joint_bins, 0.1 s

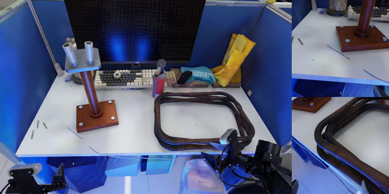R joints -28 67 29 -14 -61 -40, 284 -281 128, 66 63 -41, 63 -76 -17, 69. L joints -8 10 4 -7 -7 -4, 247 292 138, 97 -2 -25, 0 -100 5, 88. Camera -3 2 719, 69 -8 -72, -8 -100 4

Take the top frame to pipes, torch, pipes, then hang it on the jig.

128 148 149 98 130 95 183 128 128 128 128 128 128 255
